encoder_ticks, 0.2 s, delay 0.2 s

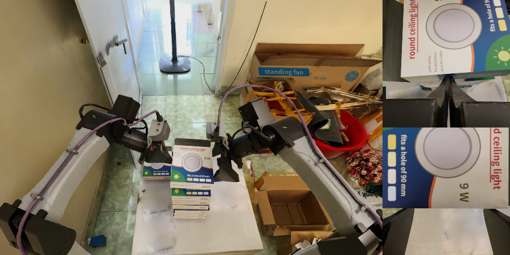R joints 26 90 99 -69 -47 -48, 260 -68 293, -1 80 -60, 100 -3 -6, 86. L joints -20 95 101 -72 61 62, 276 70 301, -11 -89 -44, -99 11 2, 0. Camera -60 16 835, 66 -2 -75, -1 -100 2
2340,3075,3173,1268,1518,1506,86,1823,3129,3197,1231,2742,2749,0

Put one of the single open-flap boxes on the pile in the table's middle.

2347,3042,3120,1358,1514,1506,87,1821,3091,3124,1294,2747,2753,0
